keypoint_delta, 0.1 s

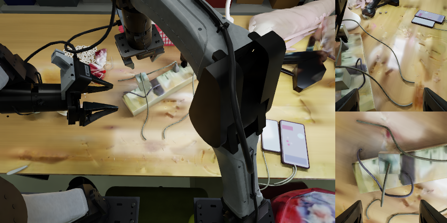R -75 376 359, -9 98 19, 91 1 42, 58. L -139 355 227, 86 43 29, 32 0 -95, 64. Camera 559, 0 88 47, 100 0 0

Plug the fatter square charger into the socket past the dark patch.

done
